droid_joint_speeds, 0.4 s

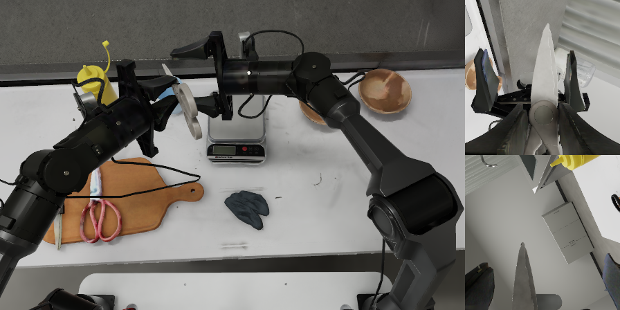R joints 25 110 -94 85 55 19, 382 90 303, 12 98 -18, -45 -11 -88, 90. L joints -21 66 -61 -38 24 -69, 329 100 351, 76 -56 -35, 45 6 89, 25. Camera -3 -4 863, 39 1 -92, -1 -100 -1

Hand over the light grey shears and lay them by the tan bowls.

[0.00, -0.01, -0.01, 0.04, 0.05, 0.00, 0.09, 0.00, 0.00, 0.00, 0.00, 0.00, 0.00, 1.00]
